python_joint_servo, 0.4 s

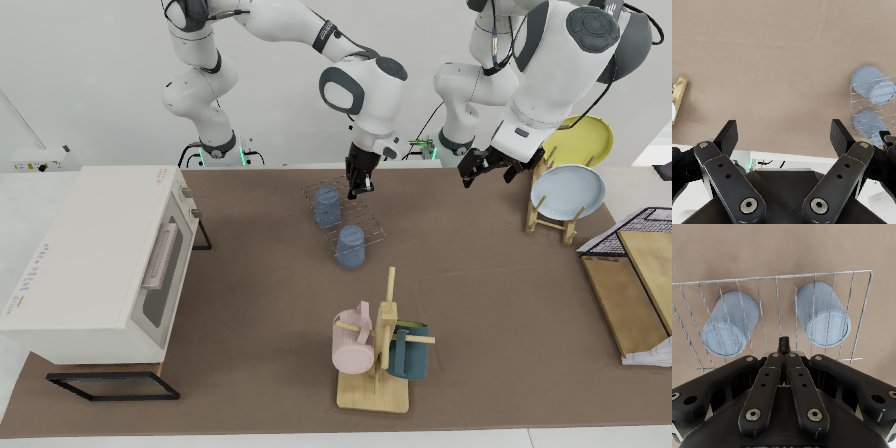R joints 48 11 3 -103 -13 109 -49, 399 17 180, 9 -18 -98, 95 30 3, 0. L joints -26 3 7 -87 -5 83 -22, 519 277 348, -15 -4 -99, 14 -99 2, 88. Camera 1051 -58 916, -61 3 -80, 4 100 1
right.servo_j([0.840, 0.195, 0.053, -1.798, -0.233, 1.906, -0.862])
right.gripper.move(0.000)
left.servo_j([-0.457, 0.050, 0.122, -1.520, -0.081, 1.455, -0.377])
left.gripper.move(0.088)

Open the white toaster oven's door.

right.servo_j([0.805, 0.110, 0.005, -1.826, -0.267, 1.857, -0.723])
